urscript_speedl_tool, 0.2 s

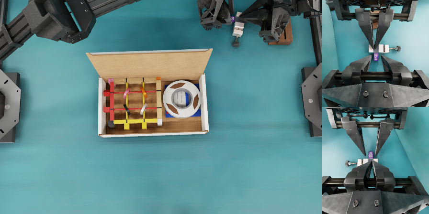R 229 733 412, -75 64 18, 23 -1 97, 0. L 186 735 415, 63 77 -13, -20 0 -98, 29. Camera 766, 0 98 21, 100 0 0

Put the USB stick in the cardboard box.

speedl(in_tool([0.002, -0.002, -0.001, 0.00, 0.00, 0.00]), a=5) # right
rq_move(255) # right
speedl(in_tool([-0.003, 0.000, 0.004, 0.00, 0.00, 0.00]), a=5) # left
rq_move(136) # left
